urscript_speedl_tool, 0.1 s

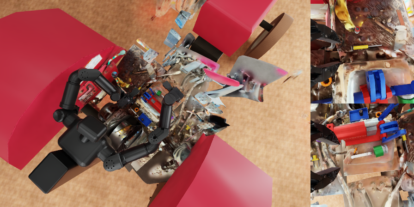R 139 1345 228, -4 100 -6, 78 6 62, 65. L -207 1471 287, 11 95 30, 66 16 -74, 56. Camera 1586, 0 99 15, 100 0 0

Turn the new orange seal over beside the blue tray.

speedl(in_tool([0.000, 0.000, 0.000, 0.00, 0.00, 0.00]), a=5) # right
rq_move(92) # right
speedl(in_tool([-0.017, 0.079, -0.034, -0.04, -0.20, 0.18]), a=5) # left
rq_move(115) # left
